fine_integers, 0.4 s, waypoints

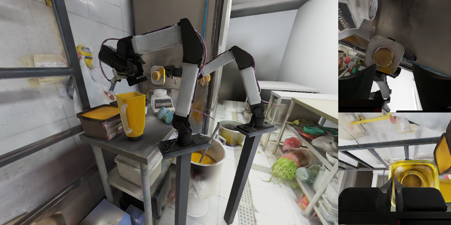R 339 246 912, 35 93 13, -11 18 -98, 4. L 285 339 904, 86 -47 -20, 33 19 92, 77. Camera -411 456 929, 88 -32 -36, -34 -94 0
33853,24598,91173,-13931,3779,-1592,372,28509,33911,90350,13812,11644,5261,7690

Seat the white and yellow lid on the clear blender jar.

33835,24584,91164,-13934,3781,-1591,0,28690,34625,88316,14050,12320,5291,7818
